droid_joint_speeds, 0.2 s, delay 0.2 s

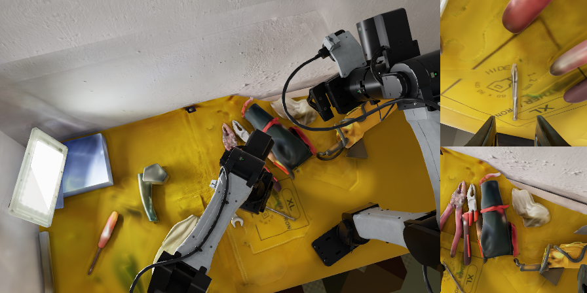R joints -13 77 98 -84 -5 -11, 273 -357 317, 45 -1 -89, -1 -100 1, 98. L joints -61 148 138 -78 23 -96, 184 -163 56, -33 -21 -92, 56 -83 -1, 31. Camera 106 14 950, 28 -18 -94, -54 -84 0

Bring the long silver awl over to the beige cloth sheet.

[0.00, 0.00, 0.00, 0.00, 0.00, 0.00, 0.00, -0.01, 0.08, -0.01, 0.04, 0.01, 0.03, 0.69]
